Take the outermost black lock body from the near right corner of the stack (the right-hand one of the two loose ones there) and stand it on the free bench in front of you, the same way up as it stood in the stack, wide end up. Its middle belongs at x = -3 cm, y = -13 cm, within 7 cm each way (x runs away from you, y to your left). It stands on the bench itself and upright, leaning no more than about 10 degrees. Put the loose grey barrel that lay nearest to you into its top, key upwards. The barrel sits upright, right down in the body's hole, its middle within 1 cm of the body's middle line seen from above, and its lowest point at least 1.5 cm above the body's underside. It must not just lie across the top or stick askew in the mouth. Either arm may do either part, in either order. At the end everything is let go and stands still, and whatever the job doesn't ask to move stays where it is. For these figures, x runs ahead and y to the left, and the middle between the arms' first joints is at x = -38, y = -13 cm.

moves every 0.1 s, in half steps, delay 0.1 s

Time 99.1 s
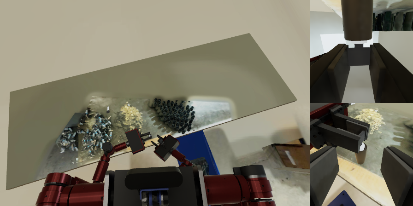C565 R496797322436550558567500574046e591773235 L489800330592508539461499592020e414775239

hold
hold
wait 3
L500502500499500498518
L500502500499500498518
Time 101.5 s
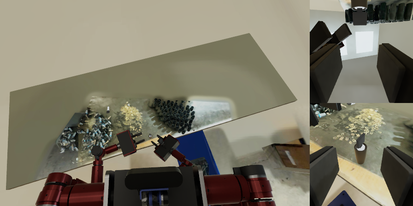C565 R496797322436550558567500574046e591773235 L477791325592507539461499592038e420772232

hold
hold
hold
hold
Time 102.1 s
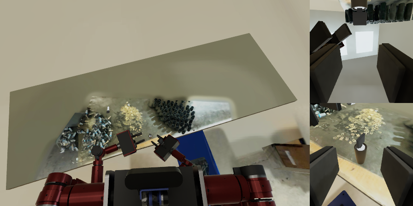C565 R496797322436550558567500574046e591773235 L477791325592507539461499592038e420772232

done
